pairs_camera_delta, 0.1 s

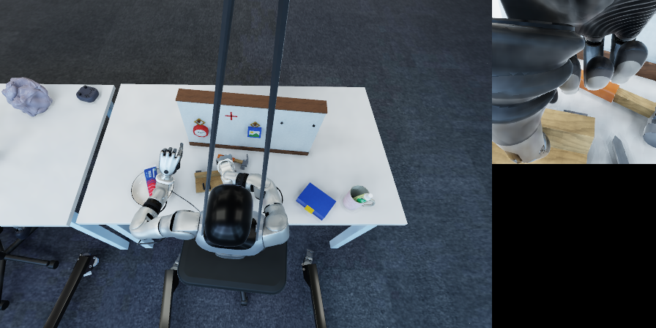R -107 31 1153, -34 63 70, -26 -78 57, 38, tips -39 68 132, -37 119 130, -32 75 77, -47 78 73, -57 81 60. L -254 -62 986, 42 -69 59, 25 -54 -81, 32, tips 13 75 132, 11 120 131, 14 81 76, 29 84 75, 42 84 66. Camera 1057, 2 -48 -88

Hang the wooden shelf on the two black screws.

R: position x=-1 y=+5 z=+5 rotation rx=-0.3 ry=+0.1 rz=-0.5 grip=-1 thumb thumb_x=+0 thumb_y=+0 thumb_z=+0 index index_x=+0 index_y=+0 index_z=+0 | L: position x=+0 y=+0 z=+0 rotation rx=+0.0 ry=+0.1 rz=-0.1 grip=+3 thumb thumb_x=+0 thumb_y=+1 thumb_z=+0 index index_x=+0 index_y=-1 index_z=+0
